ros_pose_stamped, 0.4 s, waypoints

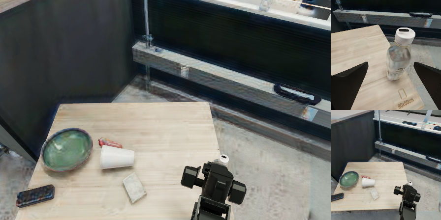R 383 -159 173, 76 -31 -56, -38 -92 0, 86. Camera 99 37 841, 65 -6 -76, -7 -100 3
pose: {position: {x: 0.3829, y: -0.1592, z: 0.1731}, orientation: {x: 0.868, y: -0.172, z: 0.458, w: 0.090}}
gripper: {position: 0.0860}

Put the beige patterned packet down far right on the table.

pose: {position: {x: 0.3692, y: -0.1139, z: 0.2067}, orientation: {x: 0.874, y: -0.131, z: 0.463, w: 0.069}}
gripper: {position: 0.0856}
